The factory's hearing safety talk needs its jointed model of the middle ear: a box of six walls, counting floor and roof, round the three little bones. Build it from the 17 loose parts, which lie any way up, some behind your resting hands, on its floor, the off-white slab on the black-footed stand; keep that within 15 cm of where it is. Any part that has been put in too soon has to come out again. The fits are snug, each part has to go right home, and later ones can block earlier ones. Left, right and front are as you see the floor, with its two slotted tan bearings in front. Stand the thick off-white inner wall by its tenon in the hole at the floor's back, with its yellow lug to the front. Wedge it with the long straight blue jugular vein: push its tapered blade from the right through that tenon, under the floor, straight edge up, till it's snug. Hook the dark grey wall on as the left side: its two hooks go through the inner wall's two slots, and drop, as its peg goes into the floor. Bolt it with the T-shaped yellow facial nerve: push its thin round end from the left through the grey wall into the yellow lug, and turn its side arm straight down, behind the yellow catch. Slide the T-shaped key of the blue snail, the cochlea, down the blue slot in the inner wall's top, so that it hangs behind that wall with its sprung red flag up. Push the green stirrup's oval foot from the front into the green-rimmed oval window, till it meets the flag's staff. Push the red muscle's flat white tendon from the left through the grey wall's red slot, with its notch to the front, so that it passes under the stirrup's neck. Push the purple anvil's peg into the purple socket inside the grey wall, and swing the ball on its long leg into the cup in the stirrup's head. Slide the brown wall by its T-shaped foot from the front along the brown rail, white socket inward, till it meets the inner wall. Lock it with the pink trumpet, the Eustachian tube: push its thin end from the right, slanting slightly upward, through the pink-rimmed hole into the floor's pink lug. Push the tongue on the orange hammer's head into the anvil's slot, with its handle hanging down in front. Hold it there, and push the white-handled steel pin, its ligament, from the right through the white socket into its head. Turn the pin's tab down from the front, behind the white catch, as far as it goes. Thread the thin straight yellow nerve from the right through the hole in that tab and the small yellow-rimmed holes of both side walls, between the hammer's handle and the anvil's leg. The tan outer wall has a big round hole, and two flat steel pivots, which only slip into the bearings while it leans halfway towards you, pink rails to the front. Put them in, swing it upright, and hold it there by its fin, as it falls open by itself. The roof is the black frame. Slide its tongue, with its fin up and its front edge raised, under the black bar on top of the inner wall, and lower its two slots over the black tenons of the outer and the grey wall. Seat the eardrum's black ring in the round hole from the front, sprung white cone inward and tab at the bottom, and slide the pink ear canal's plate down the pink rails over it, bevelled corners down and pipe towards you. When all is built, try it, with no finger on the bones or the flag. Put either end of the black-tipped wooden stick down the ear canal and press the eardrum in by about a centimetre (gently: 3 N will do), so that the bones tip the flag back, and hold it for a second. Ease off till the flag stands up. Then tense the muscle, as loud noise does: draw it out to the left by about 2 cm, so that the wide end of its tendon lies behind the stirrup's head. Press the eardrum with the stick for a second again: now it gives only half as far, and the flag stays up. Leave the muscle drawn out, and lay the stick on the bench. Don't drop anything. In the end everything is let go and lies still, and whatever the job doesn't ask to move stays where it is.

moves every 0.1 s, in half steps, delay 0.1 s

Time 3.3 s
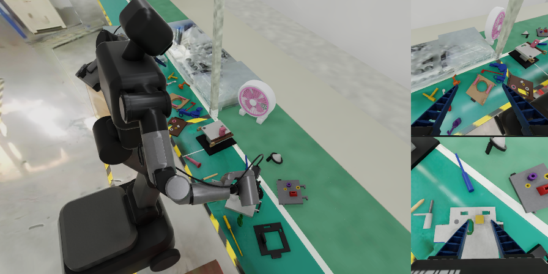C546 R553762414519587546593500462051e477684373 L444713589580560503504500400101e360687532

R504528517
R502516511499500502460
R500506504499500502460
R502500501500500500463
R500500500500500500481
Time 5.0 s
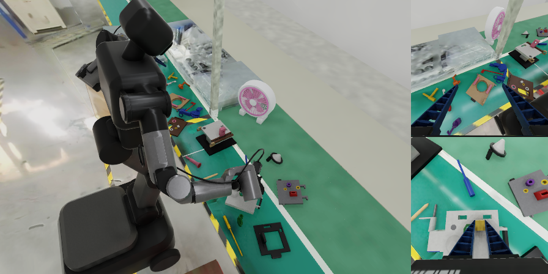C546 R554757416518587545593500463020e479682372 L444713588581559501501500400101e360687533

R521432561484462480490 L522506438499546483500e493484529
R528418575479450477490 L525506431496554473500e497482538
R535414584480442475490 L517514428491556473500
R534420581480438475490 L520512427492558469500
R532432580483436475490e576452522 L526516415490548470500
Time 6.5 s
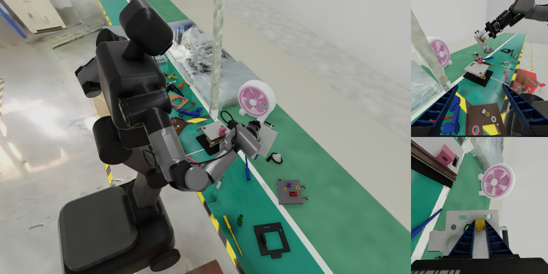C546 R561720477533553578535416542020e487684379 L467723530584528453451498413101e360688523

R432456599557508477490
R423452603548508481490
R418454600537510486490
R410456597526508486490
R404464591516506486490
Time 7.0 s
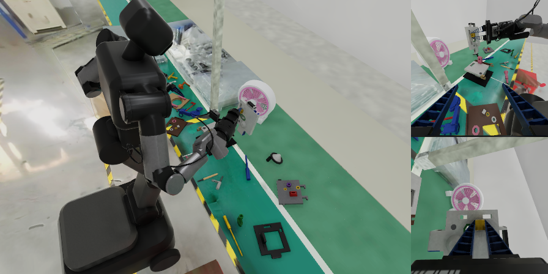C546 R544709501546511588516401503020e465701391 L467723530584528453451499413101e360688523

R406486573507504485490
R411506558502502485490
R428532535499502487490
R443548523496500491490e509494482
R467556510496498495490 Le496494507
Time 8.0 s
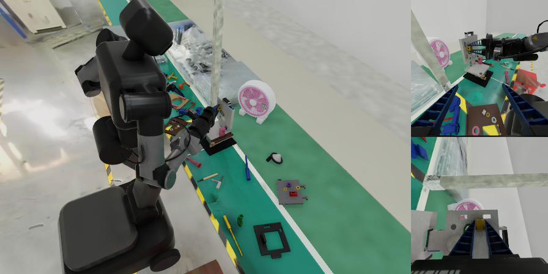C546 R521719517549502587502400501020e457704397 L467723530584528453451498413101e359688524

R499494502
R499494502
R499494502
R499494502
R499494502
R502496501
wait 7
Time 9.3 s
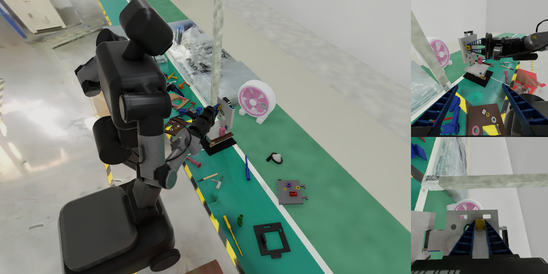C546 R521718517549502587501400501020e458704397 L467723530584528453451498413101e359688524

R498504499
R498508499
R499510502501500498490
R499510502
R499510502
R500510500
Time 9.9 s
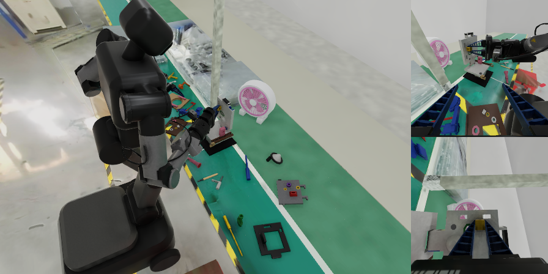C546 R521720517549501587501400500020e461704397 L467723530584528453451498413101e359688524

R500510500501502498490
R500510500
R497514501
R499518502
R499526502
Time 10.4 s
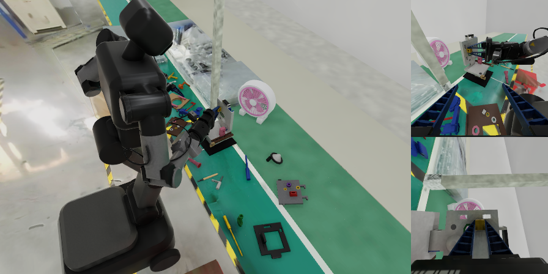C546 R521722517550499586500400499020e463704397 L467723530584528453451498413101e359688524

R497532501
R497522501
R497520501
R498520499
R500520500
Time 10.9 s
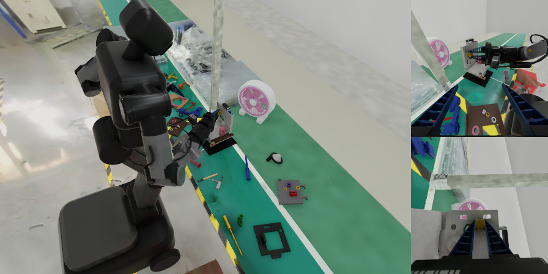C546 R521727517550499586500400499020e466704398 L467723530584528453451498413101e359688524

R499516502
R497512501
R498506499
R500504500
R500504500
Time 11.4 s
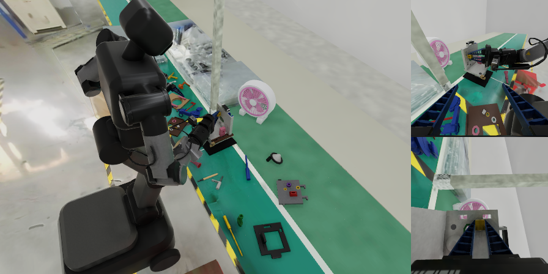C546 R521730517550499586500400499020e468704399 L467723530584528453451498413101e359688524

R500504500
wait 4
R498504499500500500519
R498504499500500500519
R500502500497500501516
hold
hold
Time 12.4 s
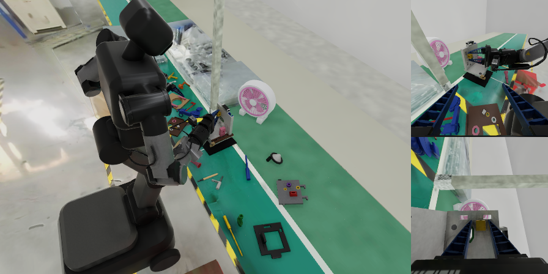C546 R521730517550500587500400500037e468704398 L467723530584528453451498413101e359688524

R499504497
R499504497
R484502476
R473502452
R466502431501502506500
R466498419504504509500
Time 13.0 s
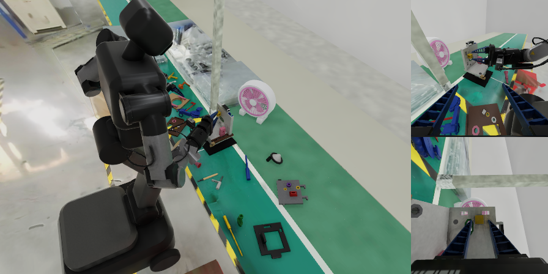C546 R518729511551500586500400499037e465702393 L467723530584528453451498413101e359688524

R482484408510514525512
R499474400518522540512
R518466398527528543507
R525468400532530544500
R534474417536528544500
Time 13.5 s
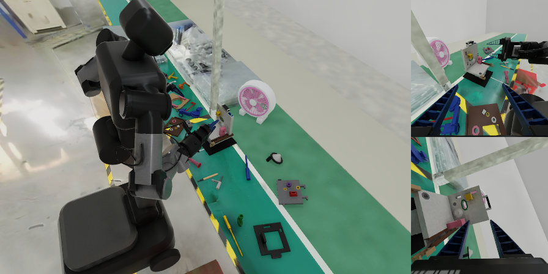C546 R518723488564502577527406480048e455693378 L467723530584528453451498413101e359688524

R541480429540528545500e461480483
R549488446543524544500e474492496
R554496456546522543500
R558504468548518544500
R558508475548514544500
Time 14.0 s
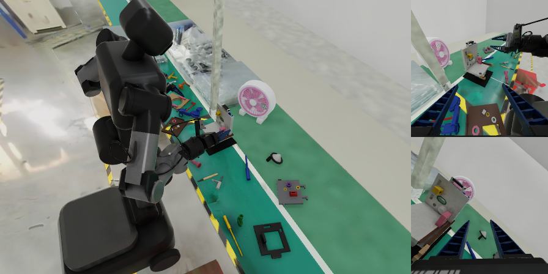C546 R530720473578505562552440439048e450690374 L467723530584528453451498413101e359688524

R558512480548512544500
R557518477546512543500
R550522473545516545500
R546522468544518547500e494506506
R539520465544520547500e490504505
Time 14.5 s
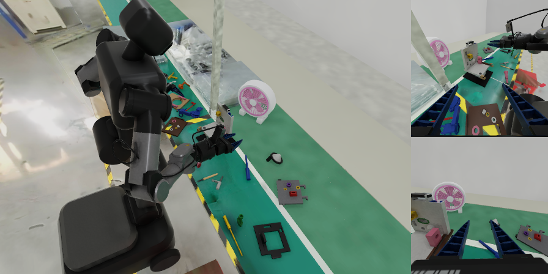C546 R543725466582514556556497417048e454690375 L467723530584528453451498413101e359688524

R533520459541524547500
R526520459538528548500
R523516460535530546500
R519514462535532546500
R517512461532532546500
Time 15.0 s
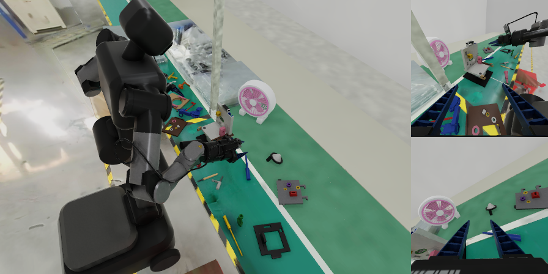C546 R550732456584534543524548415048e456689373 L467723530584528453451498413101e359688524

R515510462529534547500
R513508461529536547500
R511506464528536546500
R511506464525536547500
R511506467522538547500
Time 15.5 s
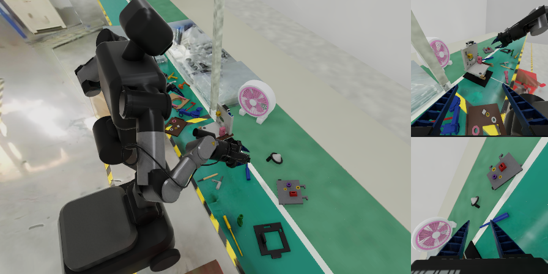C546 R552737446573562529469568433048e466685370 L467723530584528453451498413101e359688524

R513506465522538547500
R514508466522538547500
R515510465518540550500
R515512469517540551500
R517512473517538548500e551502528
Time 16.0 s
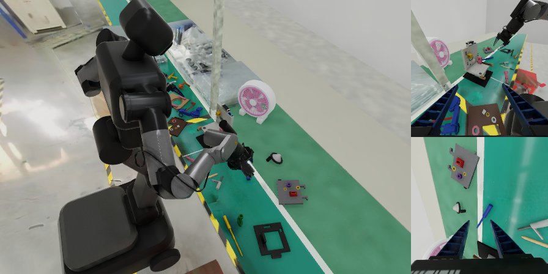C546 R552742437546586521421550466048e479682372 L467723530584528453451498413101e359688524

R518520478516538550500e556504538
R517526487517538556500
R522540502513530554500
R525550516511524550500
R513560525507514530500
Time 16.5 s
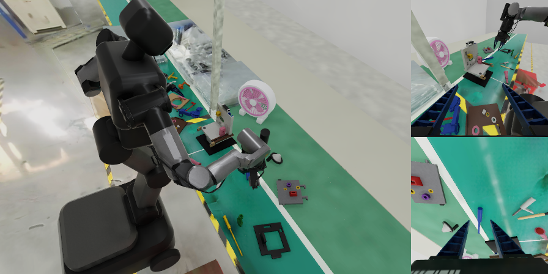C546 R555751434507597524400508498048e493683382 L467723530584528453451498413101e359688524

R508558524502504508500
R499538513
R497512505
hold
hold
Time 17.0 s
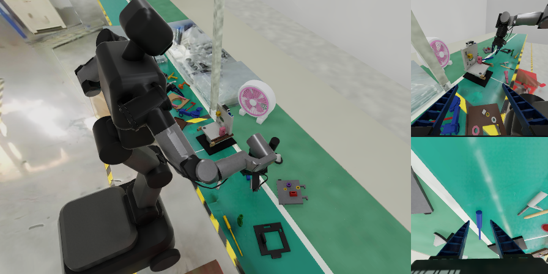C546 R556759437500597526400499501048e498685390 L467723530584528453451498413101e359688524

hold
R503516507
R503532514
R498538515
R497536512
R498534511
R498534511
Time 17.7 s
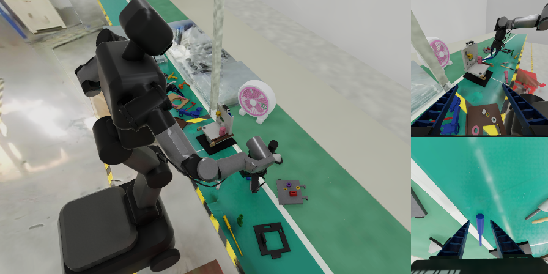C546 R556767440500597526400500501048e499687394 L467723530584528453451498413101e359688524

R498520506500500500460
R498508503500500500460
R500502500500500500465
R498502499500500500483
R498502499500500500483
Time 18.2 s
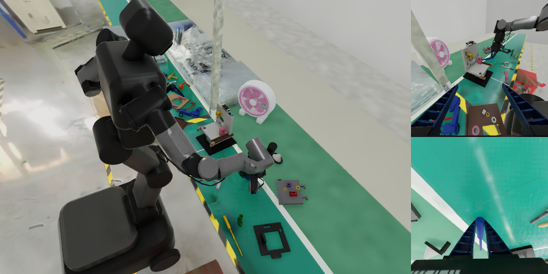C546 R556770441500597526400500501019e499688396 L467723530584528453451498413101e359688524

R498502499500500500483
R498484499
R498466499
R501456498
R501456498
R501474498
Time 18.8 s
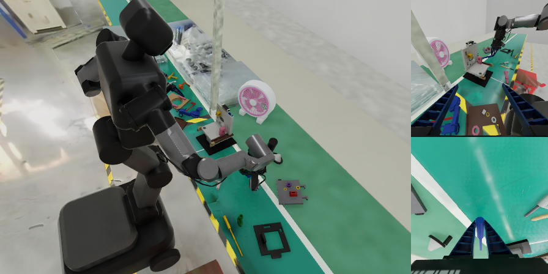C546 R556764441500597526400500501019e499686394 L467723530584528453451498413101e359688524

R501492498
hold
hold
R500496519501488503490
R501492539500474504490
R507492564500458500490
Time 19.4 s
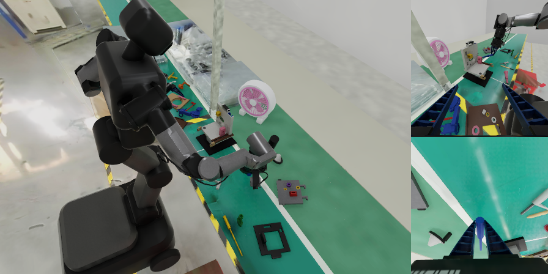C546 R556761443498597526400499495019e501685395 L467723530584528453451498413101e359688524

R511496573501450498490
R507500575500450500490
R505500574500452500490
R495498568500468500490
R489494559500482500490
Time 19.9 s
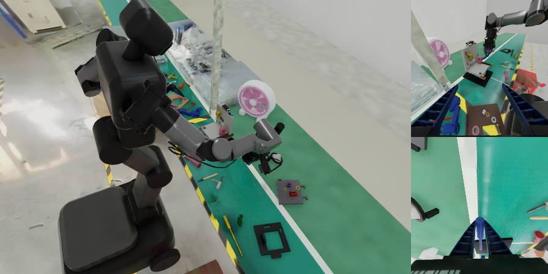C546 R557761459488597523411499455019e510681411 L467723530584528453451498413101e359688524

R481496549500492500490
R476496546
R475498543
R473500539
R483500523
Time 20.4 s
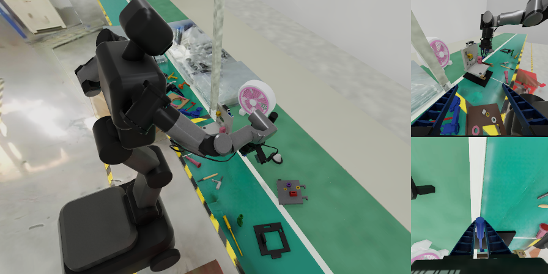C546 R552760471487597522413500451019e510682418 L467723530584528453451498413101e359688524

R492502509
hold
hold
R496498500
R494494498500498500490
R493494503
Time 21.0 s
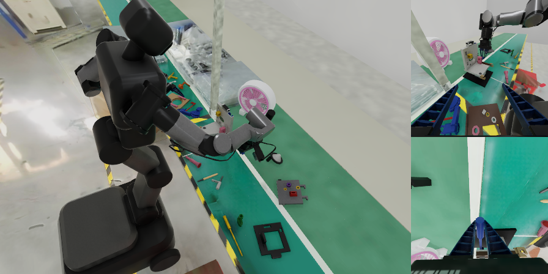C546 R550760474487597522413500450019e510683419 L467723530584528453451498413101e359688524

R494498506
R494500510
R491500511
R491498511
R493500512
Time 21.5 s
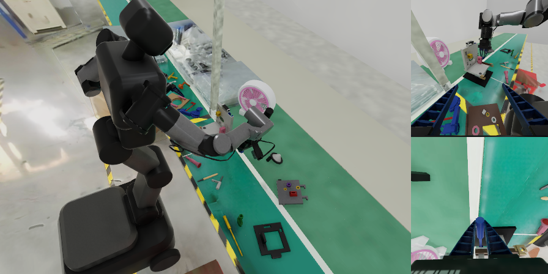C546 R549759476487597522414500450019e510683419 L467723530584528453451498413101e359688524

R493500512
R491500514
R494498513
R493498512
R495498508
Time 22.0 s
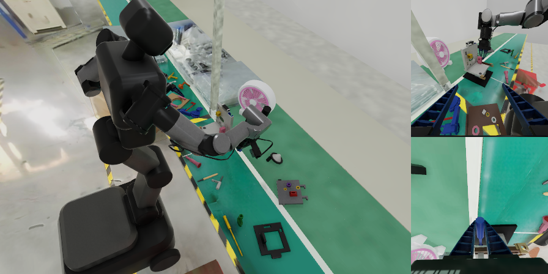C546 R547759478487597522414500450019e509684420 L467723530584528453451498413101e359688524

R500498504
hold
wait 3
R495498508
R491498514
R489498517
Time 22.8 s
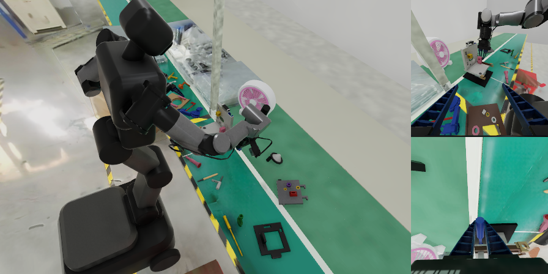C546 R546759480487597522414499450019e509684420 L467723530584528453451498413101e359688524

R489498517
R489498517
R491498518
R491498518
R489496517
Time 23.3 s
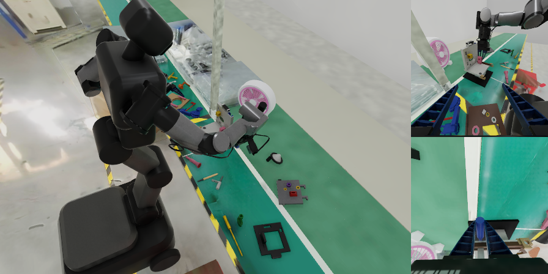C546 R544759484487597522414499450019e508685422 L467723530584528453451498413101e359688524

R490498515
R490498515
R493498515
R494498513
R494498510
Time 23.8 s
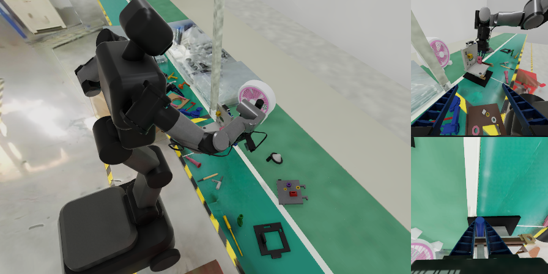C546 R542758487487597522414500450019e508685424 L467723530584528453451498413101e359688524

R493498512
R492498516
R492498516
R495498511
R497498508
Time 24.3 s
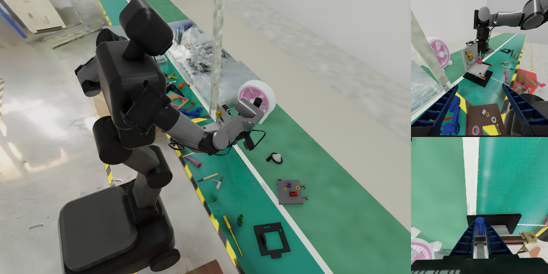C546 R541758489487597521414499450019e508685425 L467723530584528453451498413101e359688524

R497498508
R497498508
R497498508
R497498508
R497498505
R497498505
R497498505502500501519
R497498505502500501519
R497498505502500501516
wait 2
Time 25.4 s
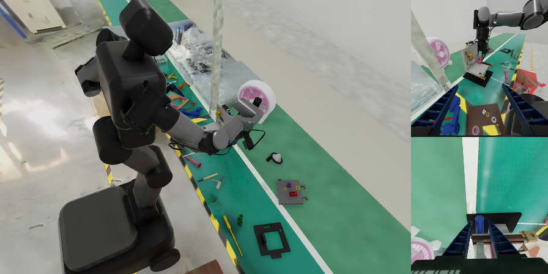C546 R540758490486597522414499449036e508685425 L467723530584528453451498413101e359688524

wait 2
R506476494
R509452489
R525444471495494492500
R535446456492486486500
R559474433487474473514
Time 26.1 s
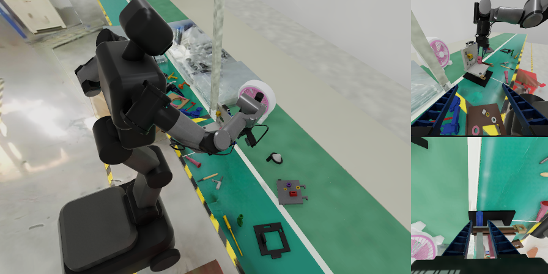C546 R542750486488597520415501447036e510683422 L467723530584528453451498413101e359688524

R579500417480466461514
R587516411474462460509
R587522411472462461500e511478460
R588516406471462460500
R586510401466460460500
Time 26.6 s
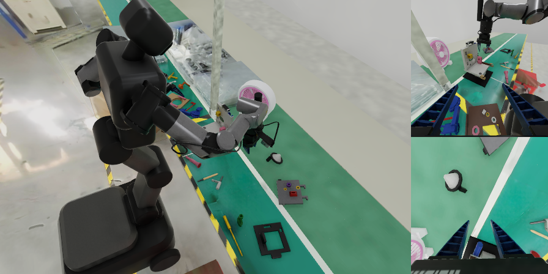C546 R563750466518598503440513421050e513678413 L467723530584528453451498413101e359688524

R575506396465462461500
R566504393467462462500
R560506387469460464500
R557510384469460464500e465498416
R553524401476470471500e466506441
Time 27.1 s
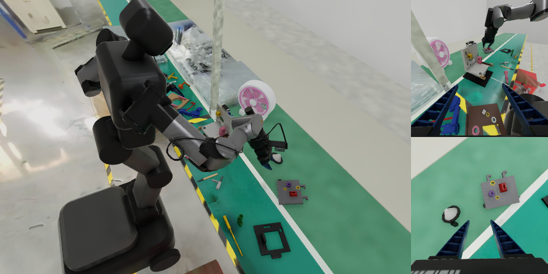C546 R584749442555583490476504403050e511675398 L467723530584528453451498413101e359688524

R549538420485478479500
R545544448490490489500
R535550468494498498500
R519528496
R508508495
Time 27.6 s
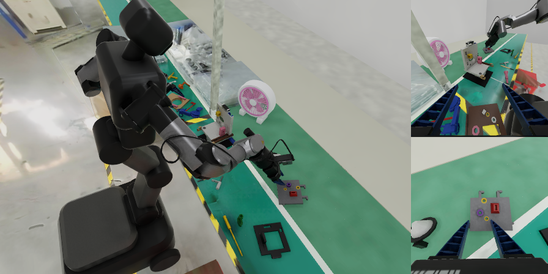C546 R595758429566574491490497401050e507677393 L467723530584528453451498413101e359688524

hold
hold
hold
R512512496
R524524496
R527526496500502500500
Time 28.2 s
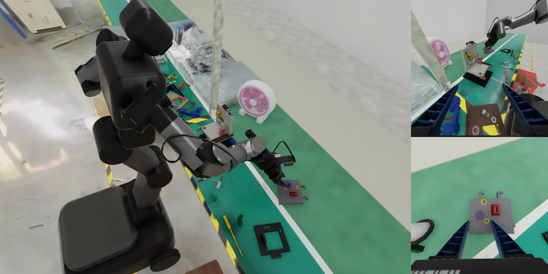C546 R598760428566574491490497401050e507678396 L467723530584528453451498413101e359688524

R524524496
R521524497
R519526496
R511516498500502500460
R504504498500502500460
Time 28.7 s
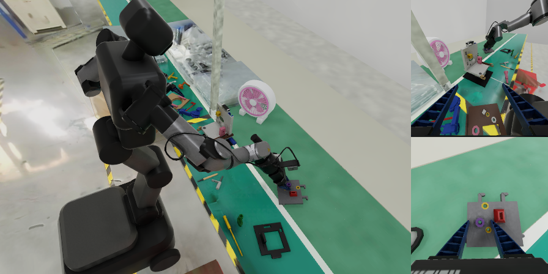C546 R603766427567574491490497401044e509680403 L467723530584528453451498413101e359688524

R500500500500500500463
R498498499500500500481
R498498499500500500481
R500500493499502502481
R499482494
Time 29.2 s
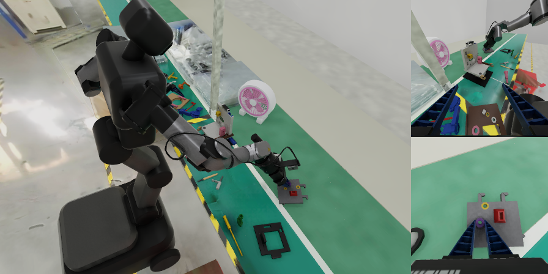C546 R603766428566574491490497401020e509680403 L467723530584528453451498413101e359688524

R502464497
R504454498
R503454495
R502472497
R502490497
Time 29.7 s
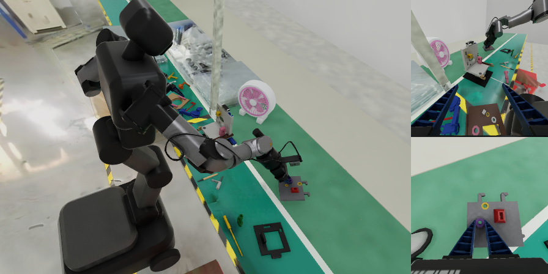C546 R603758428566575490489497401020e510677399 L467723530584528453451498413101e359688524

hold
R500498496
R500498496
R500498496
R500500496
R500500496
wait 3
R476488504504498500490
R452476512510496504490
R421464528520492506490
R402456542529488507490
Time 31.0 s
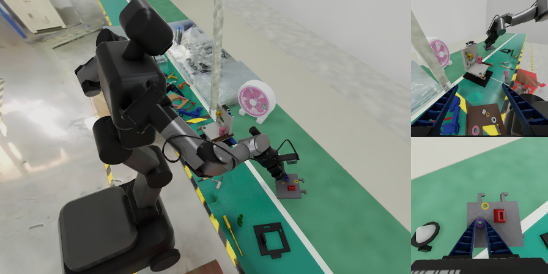C546 R597754430565576496491502400020e508674391 L467723530584528453451498413101e359688524

R389452548537486509490
R386450553541488510490
R388446554543490511490
R386448556544490513490
R386446553543490515490
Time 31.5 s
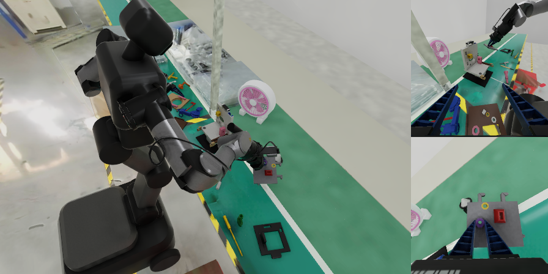C546 R570740444558576530499537407020e497664371 L467723530584528453451498413101e359688524

R384446552539492517490e452460453
R384446552538492519490e454464461
R386446553539492520490
R384450552538490519490
R383450554535490520490
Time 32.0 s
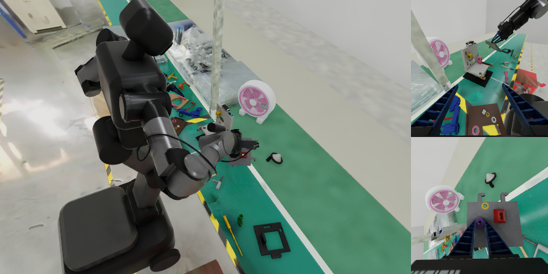C546 R541726459543567561497568427020e487654361 L467723530584528453451498413101e359688524

R382452555535488520490
R384452559538484519490
R386460565541482517490
R386468572543480515490
R394486585545476512490
